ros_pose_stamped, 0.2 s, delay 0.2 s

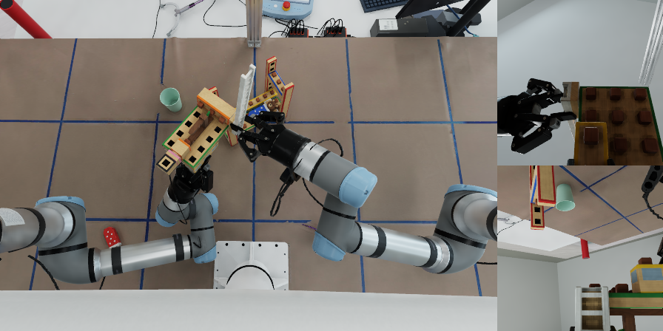R 406 27 461, 55 80 -26, -80 59 10, 32. L 343 124 400, 45 -48 76, 61 78 13, 32. Camera 143 -10 1103, 24 2 -97, 1 -100 -2
right_pose: {position: {x: 0.4065, y: 0.0266, z: 0.4612}, orientation: {x: -0.332, y: 0.722, z: 0.311, w: 0.521}}
right_gripper: {position: 0.0316}
left_pose: {position: {x: 0.3431, y: 0.1242, z: 0.3997}, orientation: {x: 0.170, y: 0.305, z: -0.284, w: 0.893}}
left_gripper: {position: 0.0318}

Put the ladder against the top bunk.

right_pose: {position: {x: 0.4034, y: 0.0295, z: 0.4606}, orientation: {x: -0.333, y: 0.721, z: 0.312, w: 0.521}}
right_gripper: {position: 0.0003}
left_pose: {position: {x: 0.3432, y: 0.1243, z: 0.3997}, orientation: {x: 0.169, y: 0.305, z: -0.284, w: 0.893}}
left_gripper: {position: 0.0000}
